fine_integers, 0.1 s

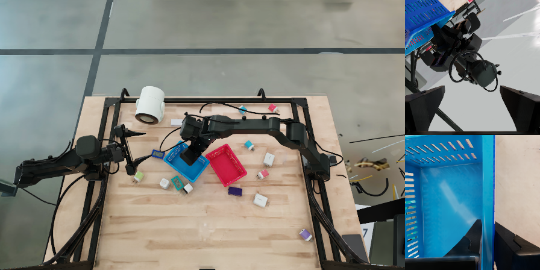R 70 55 75, -8 37 -93, 77 -57 -29, 5. L 54 228 202, 24 -97 4, 79 22 58, 80. Camera -292 21 1027, 43 0 -91, 0 -100 0
7041,5528,7498,-24905,-11931,-1234,512,5442,22793,20174,12865,8803,-5662,7980

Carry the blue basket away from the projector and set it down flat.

6863,4741,8674,-24891,-11964,-1241,0,5442,22793,20168,12867,8804,-5662,7980
